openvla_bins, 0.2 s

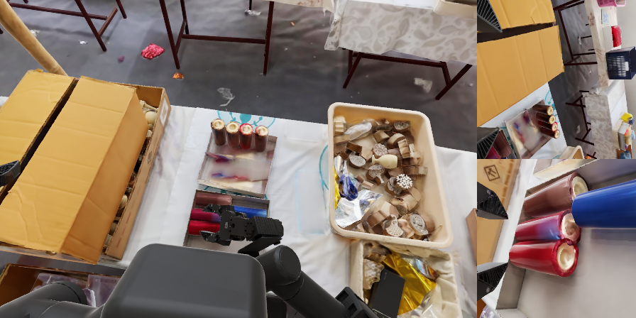R -98 193 831, -64 9 77, -11 97 -20, 57. L -443 -21 544, 46 -34 82, 83 50 -26, 108. Camera 923, 0 -45 -89

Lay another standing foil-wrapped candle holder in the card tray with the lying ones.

142 105 121 140 129 112 183 128 128 128 128 128 128 255
